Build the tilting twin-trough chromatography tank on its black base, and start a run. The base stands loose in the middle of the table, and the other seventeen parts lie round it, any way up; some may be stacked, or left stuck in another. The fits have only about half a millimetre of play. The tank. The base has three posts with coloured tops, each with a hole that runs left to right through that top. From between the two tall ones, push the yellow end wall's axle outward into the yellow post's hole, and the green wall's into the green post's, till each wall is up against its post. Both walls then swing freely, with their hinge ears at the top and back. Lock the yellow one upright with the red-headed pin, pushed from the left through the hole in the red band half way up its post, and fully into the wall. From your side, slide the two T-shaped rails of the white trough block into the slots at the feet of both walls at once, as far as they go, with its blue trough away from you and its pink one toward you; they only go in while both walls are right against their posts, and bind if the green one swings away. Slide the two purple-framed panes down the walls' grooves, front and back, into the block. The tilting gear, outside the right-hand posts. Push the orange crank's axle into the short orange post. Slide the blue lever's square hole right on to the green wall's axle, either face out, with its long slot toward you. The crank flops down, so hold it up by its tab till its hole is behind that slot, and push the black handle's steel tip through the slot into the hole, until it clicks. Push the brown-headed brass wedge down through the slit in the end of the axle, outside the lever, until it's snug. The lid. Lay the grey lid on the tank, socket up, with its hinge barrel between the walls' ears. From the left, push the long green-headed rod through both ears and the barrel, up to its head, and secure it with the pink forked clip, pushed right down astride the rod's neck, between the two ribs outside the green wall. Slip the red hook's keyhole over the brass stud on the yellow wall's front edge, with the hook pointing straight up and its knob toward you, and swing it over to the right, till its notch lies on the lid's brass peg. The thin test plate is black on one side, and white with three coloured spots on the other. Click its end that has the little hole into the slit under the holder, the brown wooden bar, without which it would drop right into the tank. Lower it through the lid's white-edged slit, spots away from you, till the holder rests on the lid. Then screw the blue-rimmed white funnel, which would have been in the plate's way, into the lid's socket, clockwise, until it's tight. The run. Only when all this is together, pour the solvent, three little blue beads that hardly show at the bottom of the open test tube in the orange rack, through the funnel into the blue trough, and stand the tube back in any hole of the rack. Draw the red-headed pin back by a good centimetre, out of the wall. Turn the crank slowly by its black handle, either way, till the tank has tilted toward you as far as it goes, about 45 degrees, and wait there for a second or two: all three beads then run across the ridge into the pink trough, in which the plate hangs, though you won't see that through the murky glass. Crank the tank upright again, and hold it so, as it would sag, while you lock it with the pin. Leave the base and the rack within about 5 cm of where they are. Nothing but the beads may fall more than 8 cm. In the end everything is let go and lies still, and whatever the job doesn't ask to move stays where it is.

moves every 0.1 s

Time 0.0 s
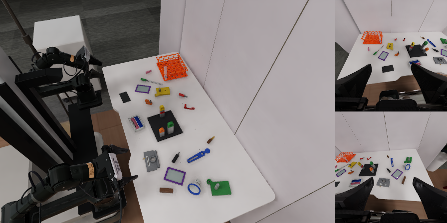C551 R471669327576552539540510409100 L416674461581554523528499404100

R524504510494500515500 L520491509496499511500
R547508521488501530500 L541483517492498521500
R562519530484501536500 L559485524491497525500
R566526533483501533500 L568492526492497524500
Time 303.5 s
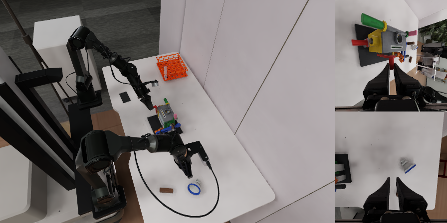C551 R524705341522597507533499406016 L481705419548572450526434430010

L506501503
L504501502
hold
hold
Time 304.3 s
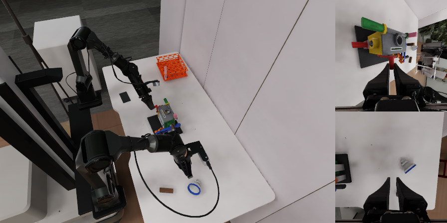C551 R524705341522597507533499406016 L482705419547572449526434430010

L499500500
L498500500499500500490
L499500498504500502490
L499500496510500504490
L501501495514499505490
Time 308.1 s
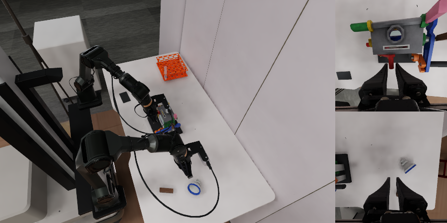C551 R524705341522597507533499406016 L484710412518596522535515408019

L502496501
L499481498497499497500
L496466494495500495500
L496469494496501496500
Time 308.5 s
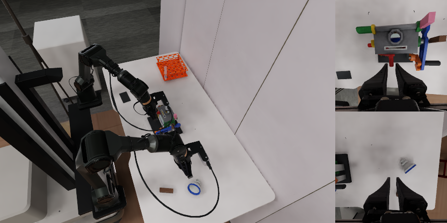C551 R524705341522597507533499406016 L484705412521596520537511408019

L496481495
L497493497
L498497497
L498497497
L498497497
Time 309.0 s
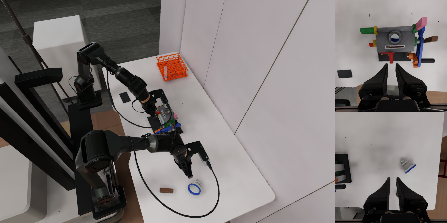C551 R524705341522597507533499406016 L484703411522596519537510408019

L499497497
L500497498
L500498499
hold
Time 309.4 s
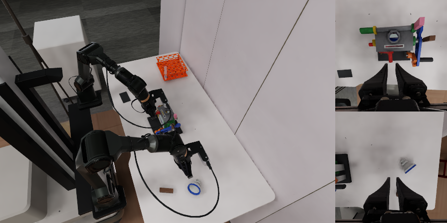C551 R524705341522597507533499406016 L483702411522596518536509407019

hold
hold
hold
R492512488503512508540
R485524475507525515540
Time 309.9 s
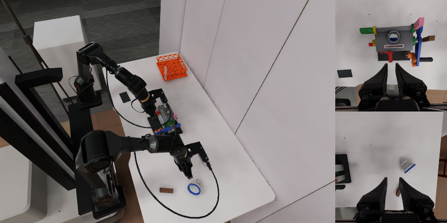C551 R524706339521598506529500404039 L483702411522596518536509407019

R477532468510536521540
R472535468512541524533
R471532473513542524520
R472528476514542523507
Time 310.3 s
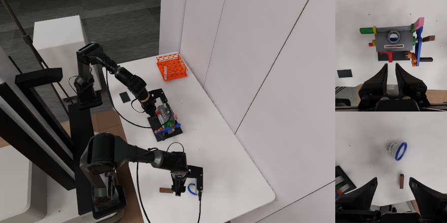C551 R517716327503599513485514402081 L483702411522596518536509407019

R473524481514543523500
R473521484515543523500
R474518488515543522500
R476516490516543521500
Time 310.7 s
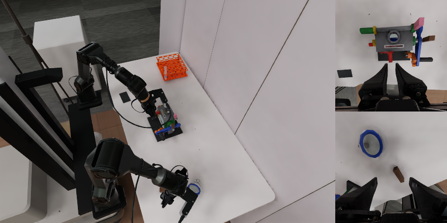C551 R509722320492596527444518419081 L483702411522596518536509407019

R479513493516542521500
R481510494517543520500
R485507496518543519500
R487505497518543519500
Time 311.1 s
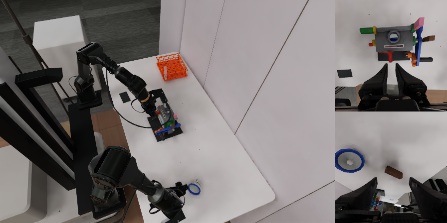C551 R502727316493587549408513462081 L483702411522596518536509407019

R491503497519543518500
R493502497520543518500
R495501500515530513500
R497500503509516508500
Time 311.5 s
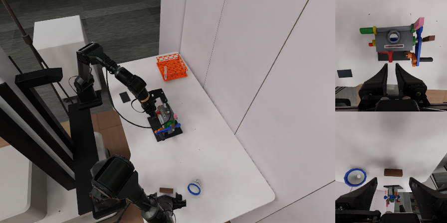C551 R500728314503579562400503501081 L483702411522596518536509407019

R497499505505506504500
R497499505504503503500
R497499505504502503500
R497499505504502503500
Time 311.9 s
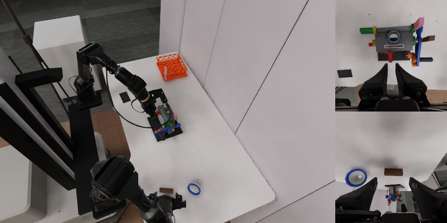C551 R500728314504578563400501505081 L483702411522596518536509407019

R497500504503502502500
R498500502
hold
hold
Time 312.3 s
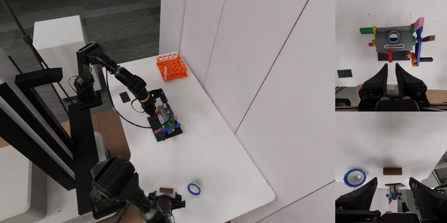C551 R499728315504576565400499507081 L483702411522596518536509407019

hold
R501507505
R501511509
R502514511
R503514510
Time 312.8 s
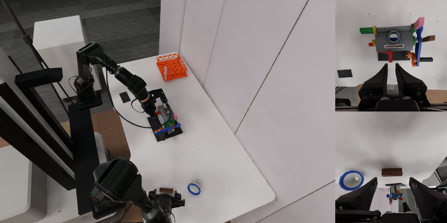C551 R498730317503575566400497508081 L483702411522596518536509407019

R503513507498498499500
R503509504498498499500
R502508503498498498500
R502508504498499498500
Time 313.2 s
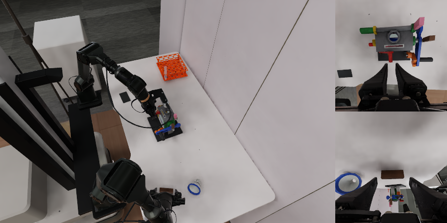C551 R499733320503574567400497508081 L483702411522596518536509407019

R502509505497499498500
R502510505497499499500
R502508503498499499500
R501506501
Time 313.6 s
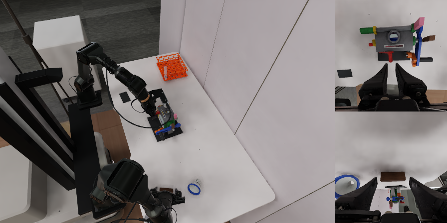C551 R499734321503575566400497508081 L483702411522596518536509407019

R501504500498498499500
R501503499498498499500
R501503499497498499500
R501503499497498499500
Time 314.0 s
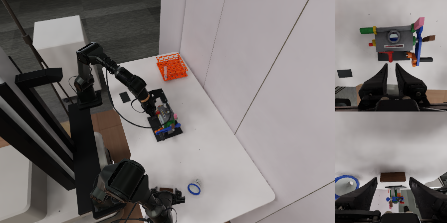C551 R499735322503575566400497508081 L483702411522596518536509407019

R501502499
hold
hold
R500500499500500499460
